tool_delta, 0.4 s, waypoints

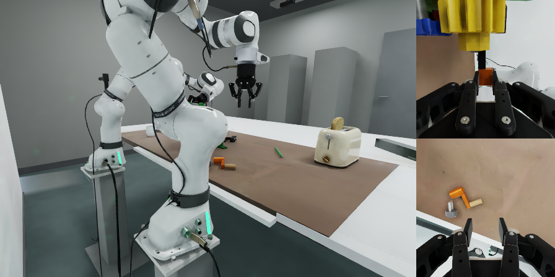R 152 55 899, -1 100 0, 90 0 -43, 42. L -135 118 1354, -65 49 -58, -38 -87 -30, 22. Camera 327, 0 22 98, 100 0 0

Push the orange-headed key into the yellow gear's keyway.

R500500500500500500499 L500500505502501500478
